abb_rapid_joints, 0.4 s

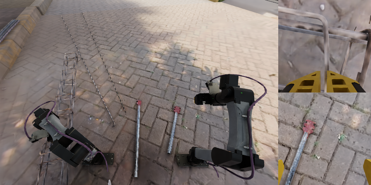R joints -13 76 98 -83 -5 -11, 274 -358 304, 50 -2 -86, -1 -100 2, 93. L joints 58 76 61 -62 -23 -59, 85 562 144, -22 38 -90, 87 49 -1, 3. Camera -114 43 853, 63 0 -78, 1 -100 0
T_ROB_R: MoveAbsJ [-12.8,75.9,98.2,-82.5,-5.0,-11.4], vmax, fine, tool0;
T_ROB_R: g_MoveTo 93.0;
T_ROB_L: MoveAbsJ [57.5,76.3,61.1,-62.2,-22.6,-59.2], vmax, fine, tool0;
T_ROB_L: g_MoveTo 3.2;

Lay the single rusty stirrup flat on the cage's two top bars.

T_ROB_L: MoveAbsJ [58.0,76.4,61.1,-62.0,-22.9,-58.2], vmax, fine, tool0;
T_ROB_L: g_MoveTo 0.0;
